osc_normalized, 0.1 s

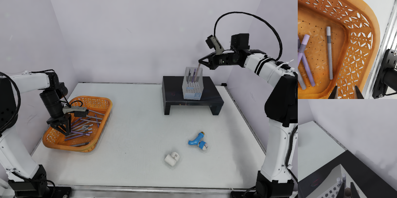R 561 -254 303, 60 70 -39, 76 -65 2, 7. L 227 374 115, -36 -27 -89, -88 -24 42, 23. Camera -169 10 668, 75 1 -66, 2 -100 1

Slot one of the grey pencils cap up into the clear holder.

[0.000, -0.002, 0.000, 0.000, 0.000, 0.000, 1.00, -0.007, -0.002, -0.001, -0.006, 0.012, -0.002, 0.55]
